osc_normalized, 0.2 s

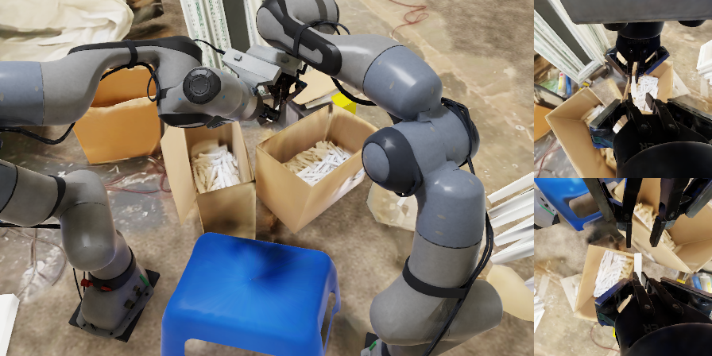R 455 60 377, -22 5 -97, 24 97 0, 14. L 385 74 413, 68 -16 -72, -25 -97 -1, 36. Camera -432 -172 1184, 61 18 -77, 28 -96 0

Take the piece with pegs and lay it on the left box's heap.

[0.000, -0.001, -0.002, 0.000, 0.000, 0.000, 1.00, 0.000, 0.004, 0.001, 0.000, 0.000, 0.000, 0.19]
